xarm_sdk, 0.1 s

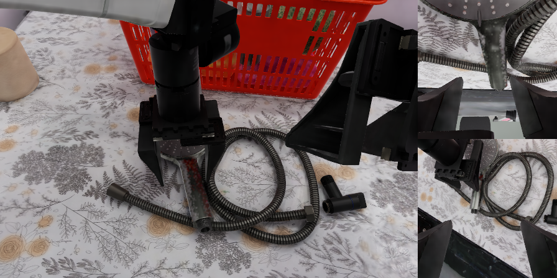R 198 -95 218, 62 53 -57, 34 -84 -41, 88. L 238 68 61, -15 -4 -99, 19 -98 1, 63. Camera -7 18 455, 62 4 -78, 9 -100 2
right.set_servo_cartesian([198.2, -94.8, 217.6, -144.2, -45.1, -5.0])
right.set_gripper_position(845)
left.set_servo_cartesian([237.5, 68.2, 60.7, 179.5, 8.9, 10.9])
left.set_gripper_position(607)

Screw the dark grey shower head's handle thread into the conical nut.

left.set_servo_cartesian([235.5, 64.0, 57.0, 181.1, 11.5, 12.2])
left.set_gripper_position(604)
